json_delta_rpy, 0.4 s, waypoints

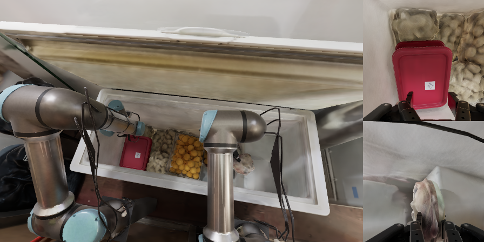R 387 -312 335, -52 -78 -36, 0 42 -91, 29. L 441 420 400, -28 0 -96, -3 -100 1, 60. Camera 182 -47 1456, 36 12 -92, 15 -99 -7

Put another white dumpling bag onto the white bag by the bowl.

{"right": {"position": {"x": 98.0, "y": 113.7, "z": -36.1}, "rotation": {"roll": 6.6, "pitch": -9.7, "yaw": 19.8}, "grip": 0.00}, "left": {"rotation": {"roll": 0.0, "pitch": -0.1, "yaw": 0.1}, "grip": 0.69}}
